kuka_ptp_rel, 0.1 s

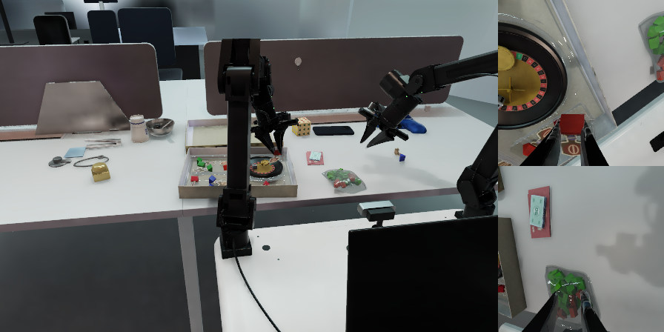R joints 23 77 54 -37 -14 42, 284 -131 106, 30 42 -86, -20 -85 -49, 23. L joints -20 105 86 -74 17 14, 294 144 95, -20 -27 -94, -50 -79 34, 20. Camera -619 366 559, 87 -13 -48, -15 -99 0

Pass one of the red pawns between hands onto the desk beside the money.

R: PTP_REL {A1 2.95, A2 -1.41, A3 -2.33, A4 3.60, A5 1.21, A6 4.07}
R: GRIP(23.6)
L: PTP_REL {A1 -1.74, A2 1.76, A3 2.00, A4 0.00, A5 1.28, A6 -1.38}
L: GRIP(7.8)
